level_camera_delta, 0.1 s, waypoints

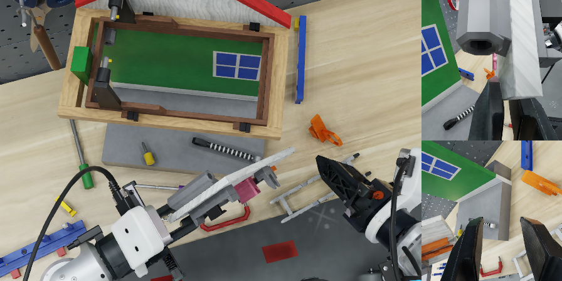R 150 702 160, -55 38 74, 60 80 3, 34. L -2 634 105, 84 10 53, 53 7 -85, 7. Camera 791, 0 96 26, 100 0 0

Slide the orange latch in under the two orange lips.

R511513510488527501509 L498502500498499500493
